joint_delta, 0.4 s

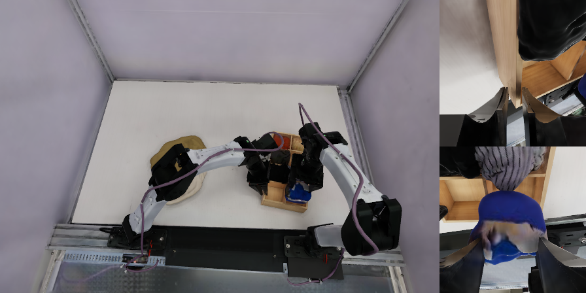R joints 11 78 60 -72 -1 22, 178 -253 122, 1 0 -100, -18 -98 -1, 51. L joints -58 126 99 -43 18 -52, 191 -139 53, -8 -43 -90, -14 -89 44, 11. Camera -168 7 973, 50 3 -87, 5 -100 0

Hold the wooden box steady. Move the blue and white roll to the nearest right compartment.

R496524418602502494459 L501500499497497501494
